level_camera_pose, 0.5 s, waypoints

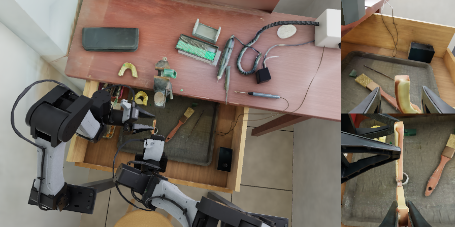R -65 884 70, -1 69 72, 99 12 -10, 9. L -70 887 153, 98 18 -9, -6 -17 -98, 41. Camera 871, 0 98 20, 100 0 0
R484721267499569572599512490009 L482722288598518491494483402041

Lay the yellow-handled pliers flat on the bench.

R484721267499569572599512490000 L483722288598518490493484402037
